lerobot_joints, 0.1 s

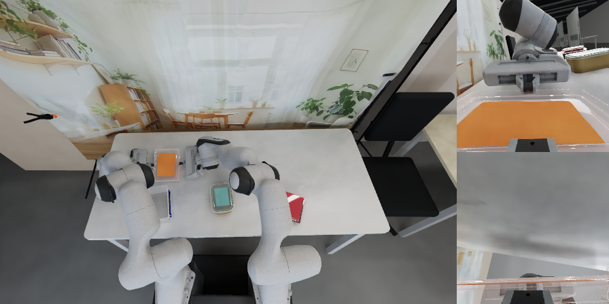R joints 10 67 28 -79 77 134 77, 589 266 48, -7 96 -29, -98 -11 -15, 0. L joints 24 63 19 -77 -70 73 -154, 567 432 63, 11 -96 -24, -98 -7 -19, 0. Camera -148 -40 1255, 57 2 -82, 2 -100 -1
{"right_j1.pos": 9.6, "right_j2.pos": 66.8, "right_j3.pos": 28.4, "right_j4.pos": -78.6, "right_j5.pos": 76.6, "right_j6.pos": 134.4, "right_j7.pos": 77.2, "right_grip.pos": 0, "left_j1.pos": 24.4, "left_j2.pos": 63.5, "left_j3.pos": 18.9, "left_j4.pos": -77.1, "left_j5.pos": -70.5, "left_j6.pos": 72.8, "left_j7.pos": -154.4, "left_grip.pos": 0}

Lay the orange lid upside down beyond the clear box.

{"right_j1.pos": 12.8, "right_j2.pos": 68.9, "right_j3.pos": 27.5, "right_j4.pos": -74.3, "right_j5.pos": 74.7, "right_j6.pos": 134.5, "right_j7.pos": 82.3, "right_grip.pos": 0, "left_j1.pos": 23.0, "left_j2.pos": 65.2, "left_j3.pos": 19.3, "left_j4.pos": -75.3, "left_j5.pos": -70.1, "left_j6.pos": 74.8, "left_j7.pos": -158.2, "left_grip.pos": 0}
